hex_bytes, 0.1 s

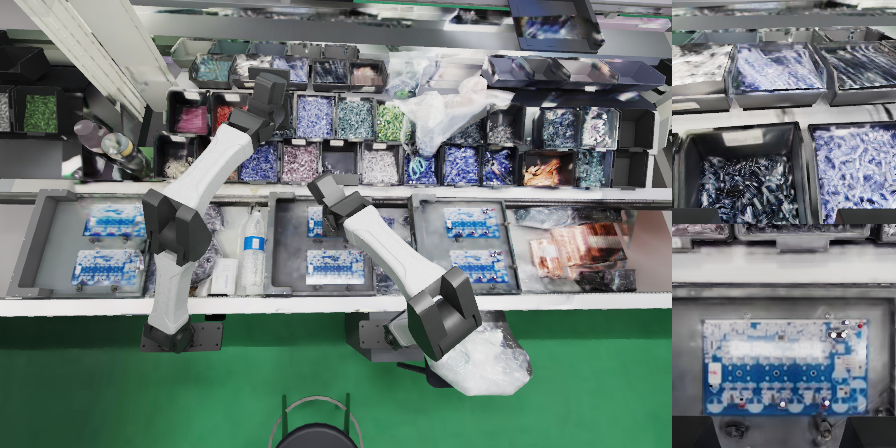R 47 776 226, 0 95 32, 100 0 1, 24. L -108 711 537, 9 60 80, 100 -4 -9, 18. Camera 956, 6 95 31, 100 -6 0

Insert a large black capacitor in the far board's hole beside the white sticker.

800800800800800800AE07C87ED83A82F7FE7E9C07
